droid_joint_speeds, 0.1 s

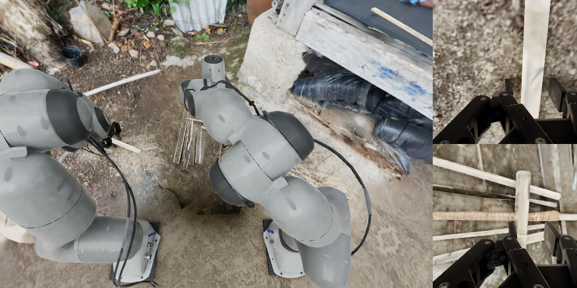R joints -108 -40 131 -106 39 126 19, 554 -12 92, -3 1 -100, 24 97 0, 36. L joints -2 20 21 -139 -18 157 148, 449 487 17, -1 0 -100, 92 -39 0, 45. Camera -6 -5 903, 44 -2 -90, -2 -100 2

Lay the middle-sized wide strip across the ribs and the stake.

[0.00, 0.00, 0.00, 0.00, 0.00, 0.00, 0.00, 0.59, 0.01, 0.03, -0.01, 0.02, -0.02, 0.02, 0.01, 0.48]
